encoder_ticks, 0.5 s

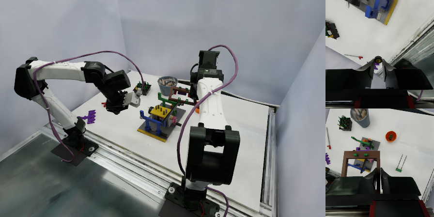R joints 18 69 74 -43 -6 6, 311 -178 265, 70 35 -62, 33 -93 -15, 11. L joints -55 70 64 -67 -16 16, 169 160 161, 38 -7 -92, -86 -39 -32, 25. Camera -290 -340 692, 68 37 -63, 47 -88 -1
2256,2838,2894,1553,1979,2118,11,1420,2845,2771,1288,1870,2224,25

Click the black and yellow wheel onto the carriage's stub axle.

2332,2959,3015,1440,2076,2373,0,1293,2966,2967,1232,1657,2189,0
